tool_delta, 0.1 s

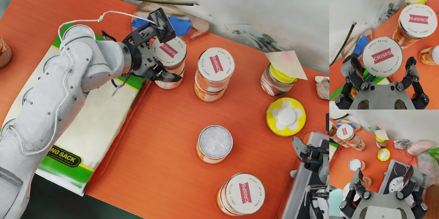R 321 797 186, 3 64 77, 100 0 -4, 120. L 7 913 420, 69 63 35, 46 0 -89, 119. Camera 1051, 0 95 30, 100 0 0

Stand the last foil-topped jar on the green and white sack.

R500500500 L484506463501500500501
